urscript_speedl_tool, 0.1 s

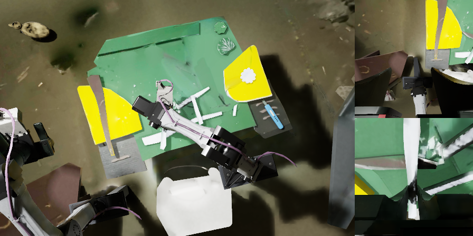R -59 1185 96, 5 98 18, 100 -4 -4, 17. L -434 893 1, -12 88 46, 97 0 25, 86. Camera 1210, -1 100 9, 100 1 0

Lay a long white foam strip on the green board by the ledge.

speedl(in_tool([0.205, 0.027, -0.092, 0.20, 0.12, -1.31]), a=5) # right
rq_move(219) # right
speedl(in_tool([0.000, 0.000, 0.000, 0.00, 0.00, 0.00]), a=5) # left
rq_move(0) # left
